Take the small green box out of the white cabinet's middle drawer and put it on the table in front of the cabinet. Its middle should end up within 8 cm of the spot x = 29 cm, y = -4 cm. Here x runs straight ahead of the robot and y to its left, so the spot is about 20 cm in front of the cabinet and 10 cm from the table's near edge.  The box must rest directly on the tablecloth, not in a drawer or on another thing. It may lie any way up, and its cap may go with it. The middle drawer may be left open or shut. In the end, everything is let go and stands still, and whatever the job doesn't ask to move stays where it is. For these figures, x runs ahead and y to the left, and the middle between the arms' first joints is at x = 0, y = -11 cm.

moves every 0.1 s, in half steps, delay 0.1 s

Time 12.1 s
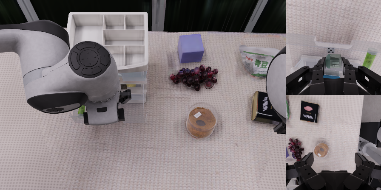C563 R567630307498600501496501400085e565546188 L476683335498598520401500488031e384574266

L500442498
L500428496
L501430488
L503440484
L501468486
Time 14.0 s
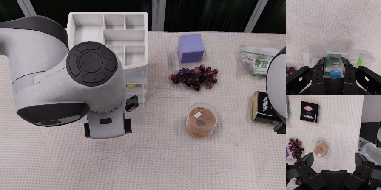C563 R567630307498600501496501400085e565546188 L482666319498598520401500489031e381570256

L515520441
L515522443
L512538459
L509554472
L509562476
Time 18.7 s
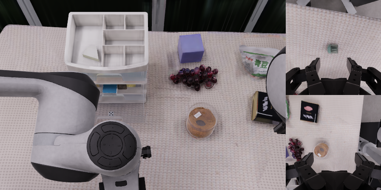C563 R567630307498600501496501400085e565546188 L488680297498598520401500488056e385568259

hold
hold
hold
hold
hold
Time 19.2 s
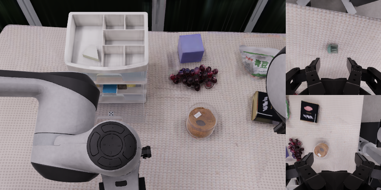C563 R567630307498600501496501400085e565546188 L488680297498598520401500488056e385568259

hold
hold
hold
hold
hold
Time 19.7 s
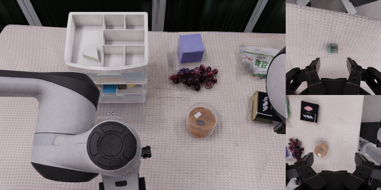C563 R567630307498600501496501400085e565546188 L488680297498598520401500488056e385568259

done
